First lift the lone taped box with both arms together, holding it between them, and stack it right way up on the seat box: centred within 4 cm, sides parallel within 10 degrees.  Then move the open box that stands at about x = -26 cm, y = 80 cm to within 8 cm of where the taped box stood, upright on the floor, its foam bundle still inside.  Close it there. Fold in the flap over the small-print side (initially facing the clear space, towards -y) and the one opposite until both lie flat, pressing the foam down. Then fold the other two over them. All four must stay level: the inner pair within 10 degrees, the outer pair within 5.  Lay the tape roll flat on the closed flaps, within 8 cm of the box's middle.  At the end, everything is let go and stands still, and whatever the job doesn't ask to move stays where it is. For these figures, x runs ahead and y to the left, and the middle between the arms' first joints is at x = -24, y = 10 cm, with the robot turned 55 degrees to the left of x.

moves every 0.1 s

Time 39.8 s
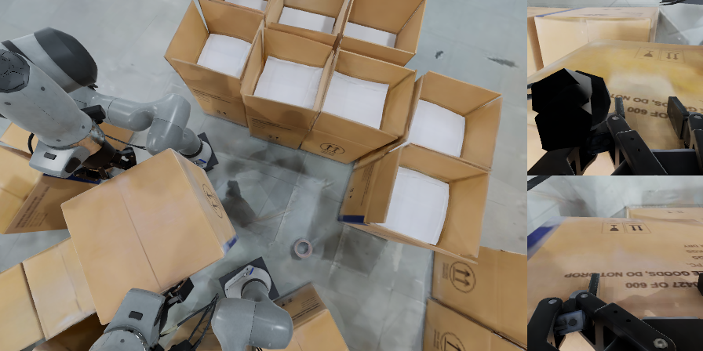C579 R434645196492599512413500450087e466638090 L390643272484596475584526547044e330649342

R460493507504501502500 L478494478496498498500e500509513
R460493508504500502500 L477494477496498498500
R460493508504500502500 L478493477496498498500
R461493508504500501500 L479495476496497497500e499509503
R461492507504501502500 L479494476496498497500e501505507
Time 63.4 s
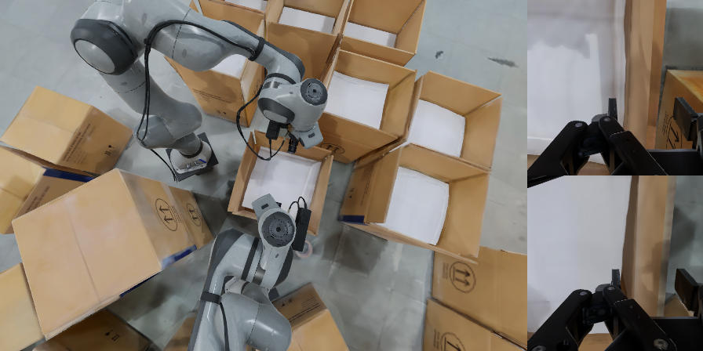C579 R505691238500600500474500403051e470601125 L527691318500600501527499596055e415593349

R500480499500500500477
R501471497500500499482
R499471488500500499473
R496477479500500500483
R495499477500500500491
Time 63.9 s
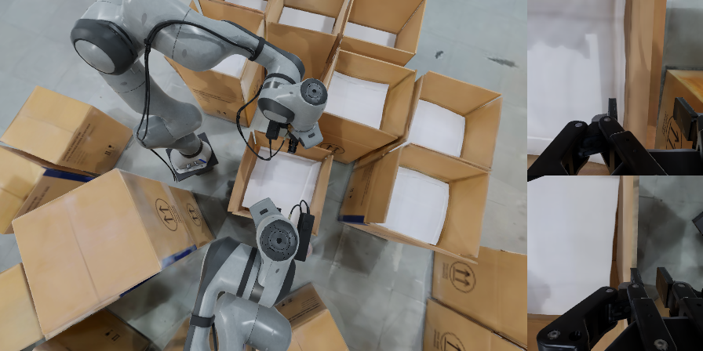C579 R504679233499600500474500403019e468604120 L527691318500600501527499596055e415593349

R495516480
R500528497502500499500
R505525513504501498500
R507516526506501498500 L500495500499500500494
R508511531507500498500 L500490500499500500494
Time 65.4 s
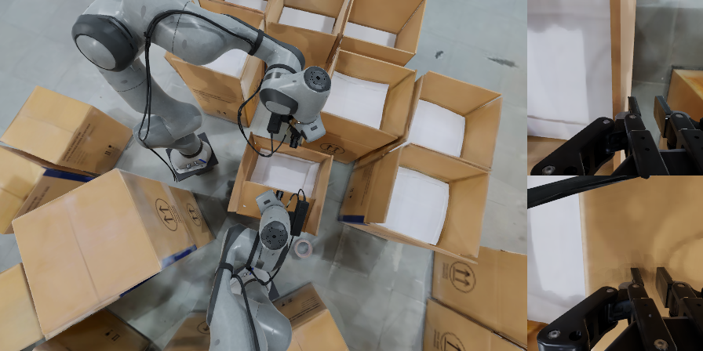C579 R511712258508595529475530408019e477593142 L527689317498600493526507596020e415593351

R500529501 L491510468491500502500
R500525500 L491512468490500502500e503499494
R499519500 L492516470490500503500e505498491
R499516500 L493519472490500503500
R500508501 L495524476492500502500
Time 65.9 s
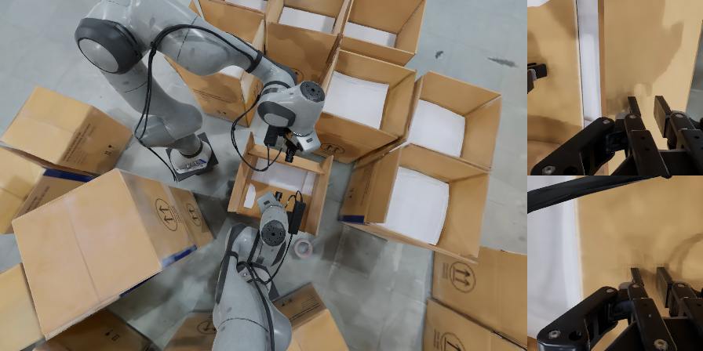C579 R511723258508595529475530408019e482590154 L522697301493597476525524594020e418593348

R500502500 L496528481493500502500
L498532489496500501500
L500533492497500500500
L501534496
L501535499e516497455
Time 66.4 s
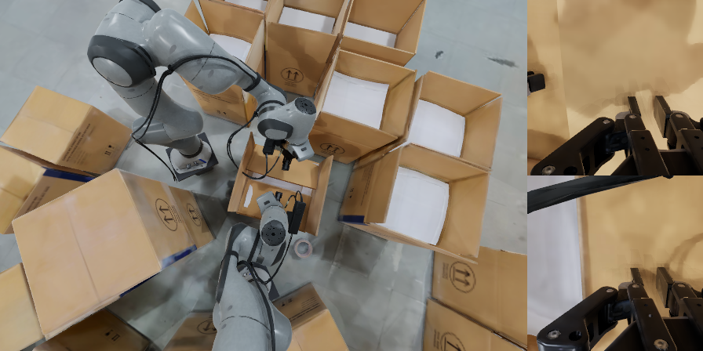C579 R511723258508595530475531408019e482590154 L520714297492595470525531592020e424592339

R501494499 L503530501e514498444
R503489500 L503526499
R507477498 L502518498
R511469498 L502512499e506506461
R509474498e486506477 L501506500e504504475
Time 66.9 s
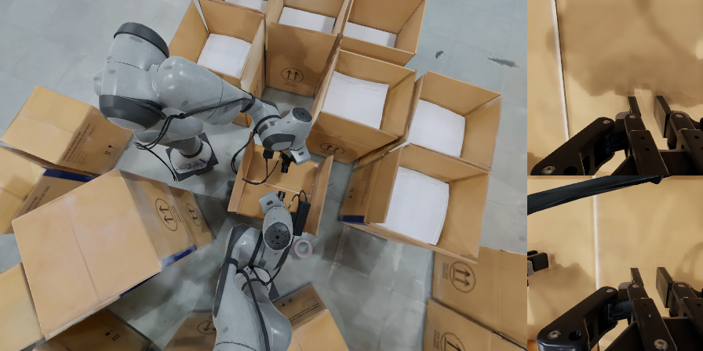C579 R513713258508595530475531408019e479592145 L521724297492595471525530592020e429593317

R510476498498500500500e488505485 L502503500
R513475499497500501500
R517466499496500501500
R511478499497500501500
R518476500494500502500 L497488500
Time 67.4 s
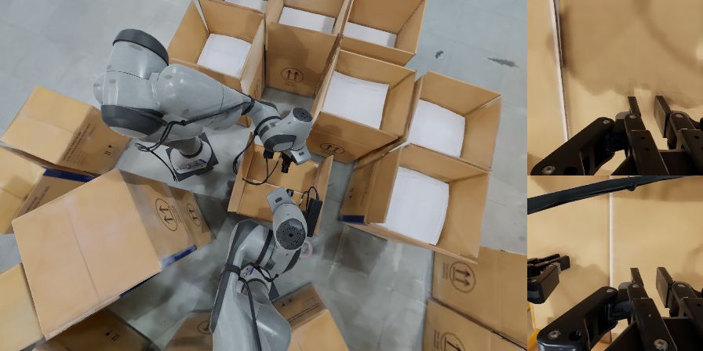C579 R519700258506596526475526407019e475594139 L521724297492595471525530592020e428593317

R528467500492499504500 L494478501
R524471501494500503500 L493479500
R514484501495500503500 L494475507
R509495500495500501500 L490471501e478500524
R518483502494500502500 L488466495503501500500
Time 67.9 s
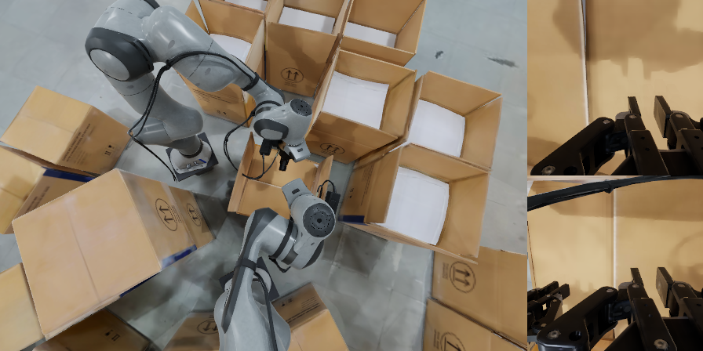C579 R528689258501599516474516405019e477592144 L517711296492595471526530592020e421593346

R513487501496500502500 L493478503
R511491501496500502500 L489479504502499499500
R514490500496500502500 L485476499504499498500
R520483501494500502500 L481466498505500498500
R514489501496500502500 L488480504
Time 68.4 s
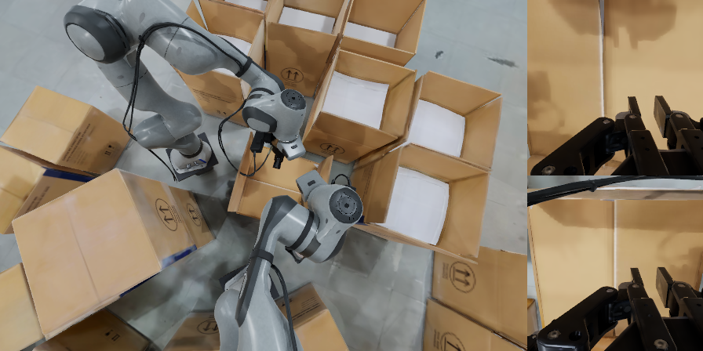C579 R535682259497600509474508404019e481591150 L511698297495597475526526593020e409595357

R514492502496500501500 L486484502504500498500
R519490501496500502500 L481481498507499497500
R522488502496500502500 L480475499507499496500
R526490505496500502500 L480477503506499497500
R529493506497500501500 L479480501507499497500
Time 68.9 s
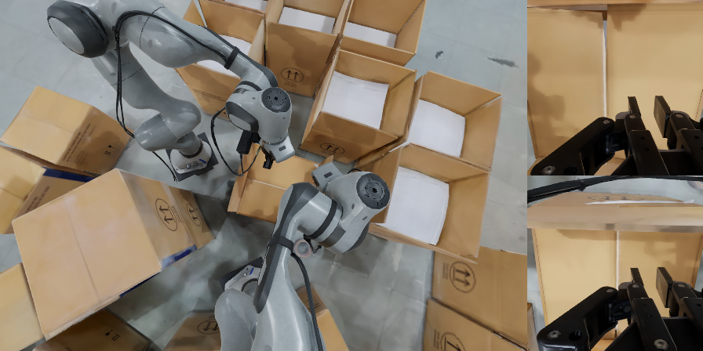C579 R544678261493600503474501404019e487590158 L502688296500599485526514595020e398598362

R536495507 L474477498508500496500
R537498508 L475477499508500496500
R532505508 L473482499506499497500
R530509507 L471485498505499497500
R518522504 L468489497504500498500
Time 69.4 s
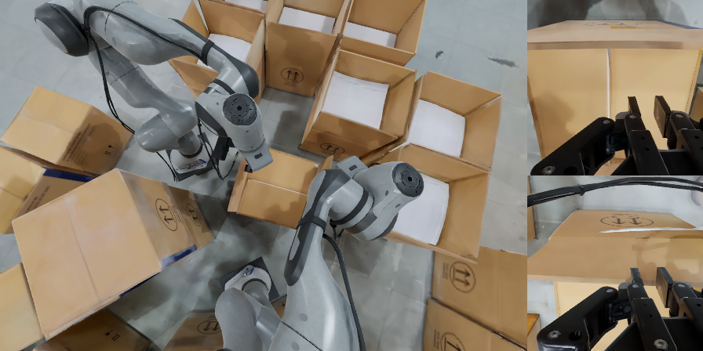C579 R560680265492600502474500404019e495590168 L488678294506600497527502596020e387603367

R505530502 L467493497503500499500e476512508
R485526504500500502500 L467497494e478513507
R475515507501500505500 L467499493
R470508509502500507500 L468504494
R469509508502500508500 L469508494
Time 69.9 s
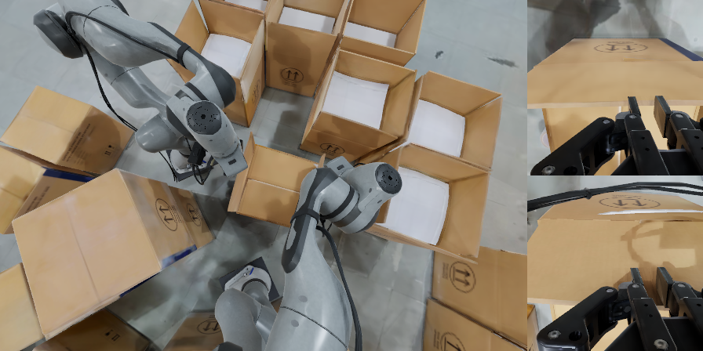C579 R550690268484599504474499403019e496590171 L472677291506600499527500596020e378609371

R470513507503500508500 L482520496
R472515508503501509500 L495529498500499499500
R474519508503501508500 L515527496499499497500
R476522508502500508500 L525518493498500495500
R480527507502500505500 L532510492498500493500
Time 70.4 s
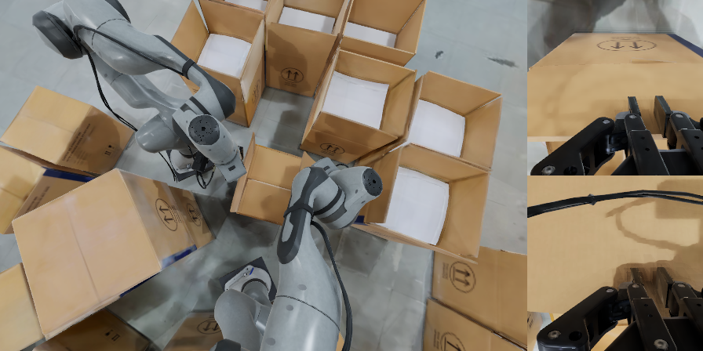C579 R535699272469595508474500403019e496590173 L475688288512599497527500596020e378608370

R485529505501500504500 L532509492498500492500
R492532503 L532512492498500491500
R497534502 L531515492498500491500
R501533501 L529519493498500491500
R501531500 L527520494498499492500
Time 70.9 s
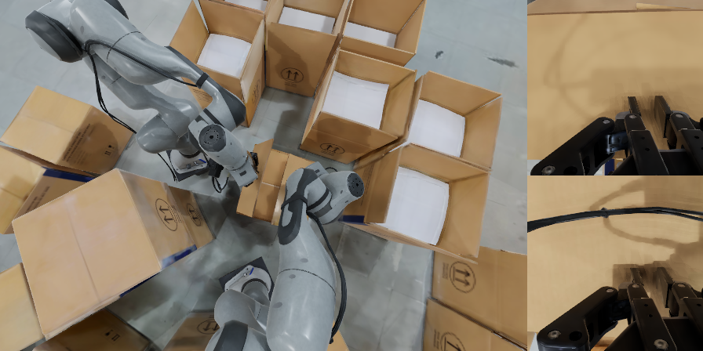C579 R531715273467594508474499403019e499592180 L491695284527596493527500596020e384601362

R501521501 L524524495498499494500
R501516500 L522526494499500495500
R501511500 L515530496
R501511500 L508531498
R501507501 L503519501
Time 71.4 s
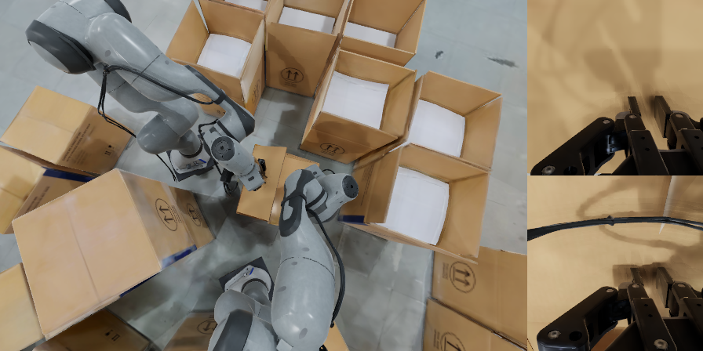C579 R531722273467594508474500403019e501593183 L498709282532594491527500596020e395593349

R501506501 L502516501
R502506500 L501516502
R502507500 L501520501
R502505500 L501516500
R501504500 L501511501
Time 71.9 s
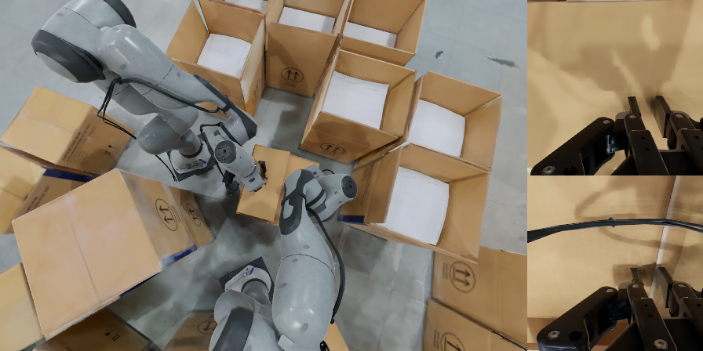C579 R531724273467594508474500403020e502594184 L498717282533594491527500596020e401591343

R501504500 L500509501
R502504500 L501508500
R502504500 L501507500
R501504500 L501506501
R501504500 L501507501
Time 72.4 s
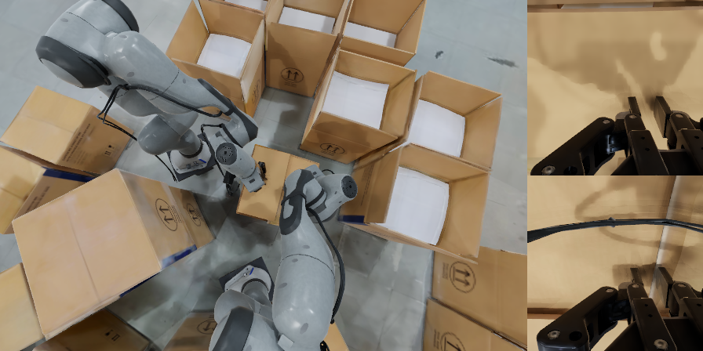C579 R531724273467594508474500403020e502594184 L498721282533594491527500596020e404590340

R502504500 L501507501
R502504500 L501507500
R501504500 L501505500
R501504500 L501505500
R501504500 L501505500
R501504500 L501505500
R501504500 L501505500
R501504500 L501505500
R501504500 L501505500
R501504500 L501505500
R503500497 L500500501
R504495494 L499496501
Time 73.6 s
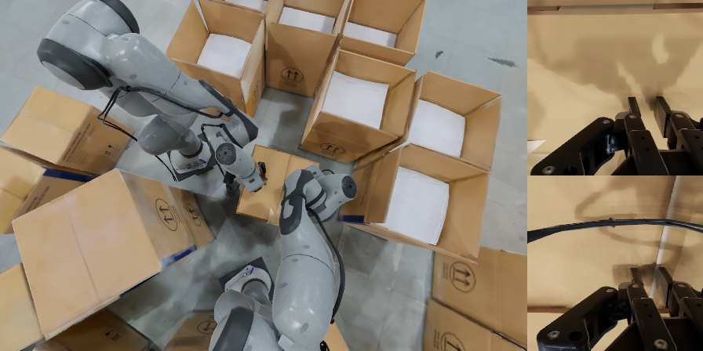C579 R531723273467594509474500403020e501593183 L498722282533594491527500596020e403591340

R507486486 L494483503
R509478480 L489471504
R510479477499502499500 L483466506500500502500
R509486478 L480470507501500504500
R508492481499502499500 L482475505501500504500
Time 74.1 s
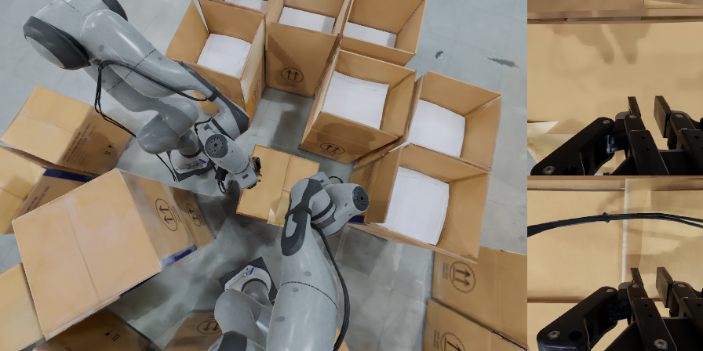C579 R535715264468594509472500404020e497591174 L491708284531595492526500596020e388597355

R511493477498504498500 L481477505501500504500
R514494470497506497500 L479478506501500504500
R514497466497506496507 L477478507501500505500
R513500467497507496507 L478477507502500505500
R514502468497507496509 L478478506502500505500
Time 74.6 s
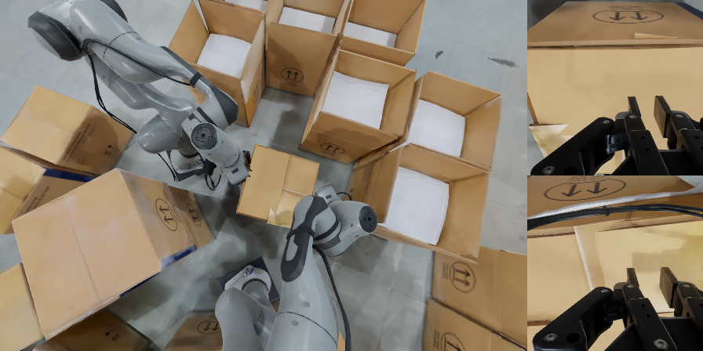C579 R542713249474596509462498408027e493590164 L481696287523597494526500596020e377607369

R515501467497507496500 L478477505502500505500
R515500467497507496505 L477477506501500505500
R514500467497507496500 L477477507501500505500
R514501468497507496505 L487487504501500503500
R515501468497508496500 L496496501
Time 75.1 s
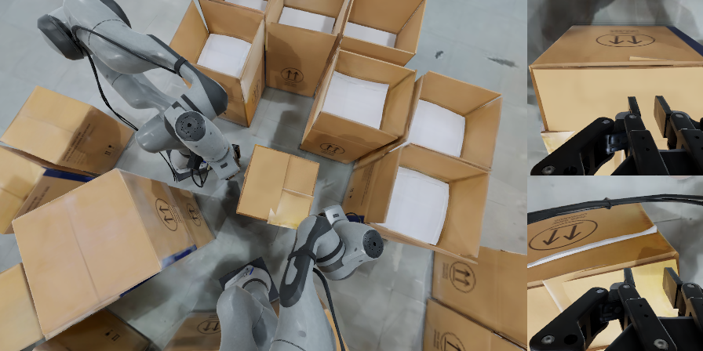C579 R549713233481598507450496414033e487590156 L472687290517598496526500596020e373615375

R515501468497508496506 L501502499e505499503
R514501468497507496500 Le504501504
R514502467496507496506
R514503467496507496500
R514508469497507496505 L500499502
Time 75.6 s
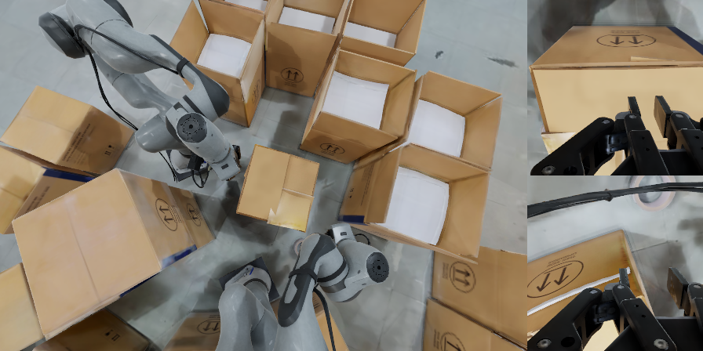C579 R556714217488599504438495422041e482590151 L472688289517599496526500596020e374614376

R514511470497508495500
R513517472497508495506
R512520474497508496500
R510526479497507496500
R509530482497506496500
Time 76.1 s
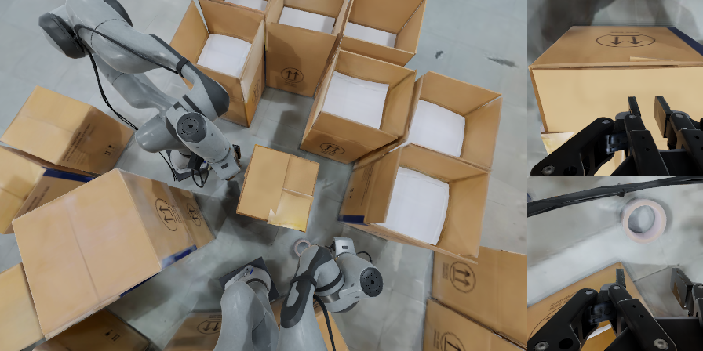C579 R562722205494600501428497430046e482590152 L472687289517599496526500596020e374614376

R506533488497506497500
R505533491497505497500 Le504502505
R505533496498504497500 Le504502505
R502534498498504498500
R502534499498504498500
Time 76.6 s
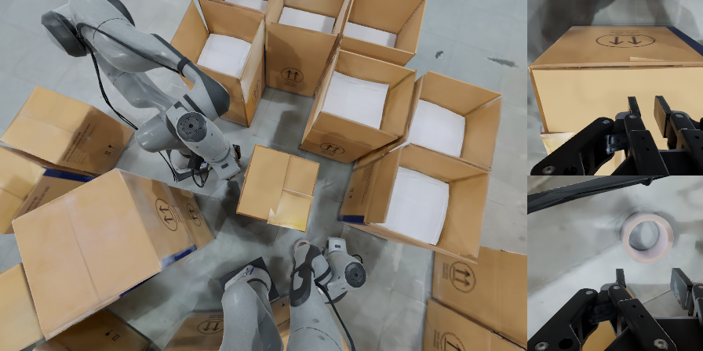C579 R563741201498600497422497438046e497590164 L472687290517599496526500596020e375615377

R503534500498503498500
R502534500499503498500
R502534499499503498500
R503534500499503498500
R503534500498504498500
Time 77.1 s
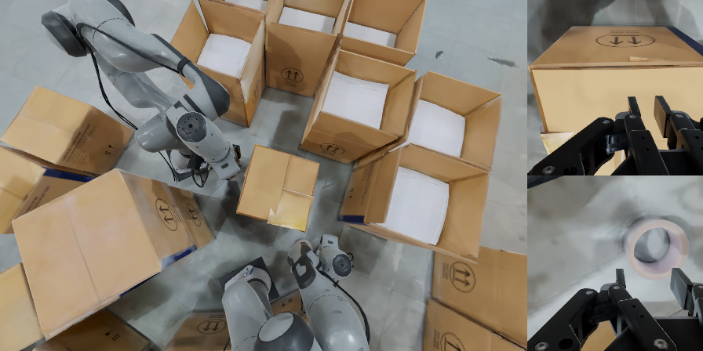C579 R563759201501600495418498443046e516596177 L472687290517599496526500596020e375615377

R503531500498503498500
R501526501499502498500
R502520500500502498500 Le504502505
R502511499 Le505502505
R502510500499501499500
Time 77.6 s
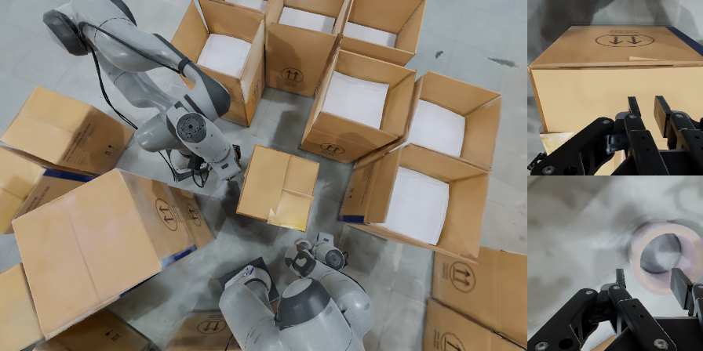C579 R563770201503600494416499445046e526604188 L472687289517599496526499596020e376615378

R501510500
R501512500499502499500
R501510500
R501507500
R502507500
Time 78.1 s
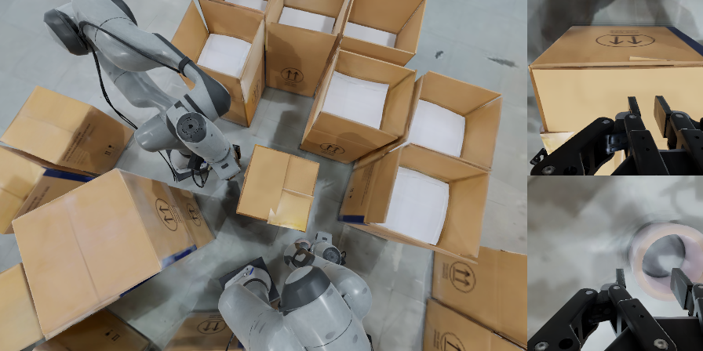C579 R563774201504600493415500447046e529607193 L472687289517599496526499597020e376615378

R502508500
R501508500500501500500
R500505500
R501502500
hold
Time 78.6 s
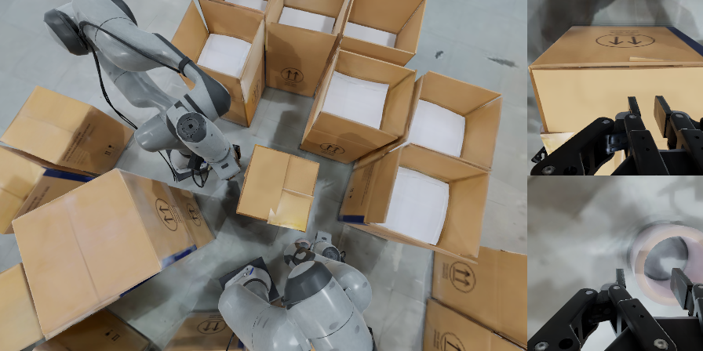C579 R564776201504600492415500447046e531609195 L472687290517599496526500596020e376615378

hold
hold
hold
R500503500
R500506500
R500513501
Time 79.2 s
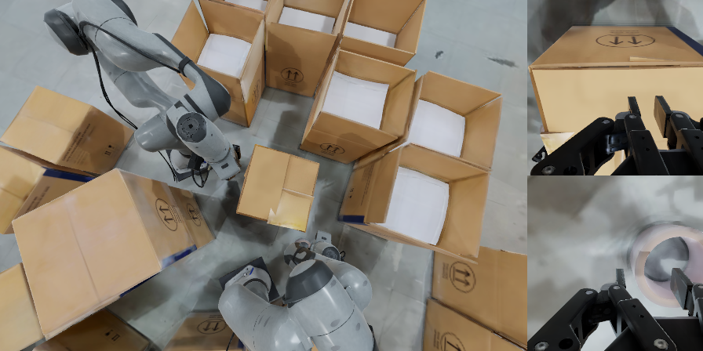C579 R564778201504600492415499447046e532611196 L472687289517599496526500596020e376615378

R500518501
R499525501
R499527501
R500528501
R500527501
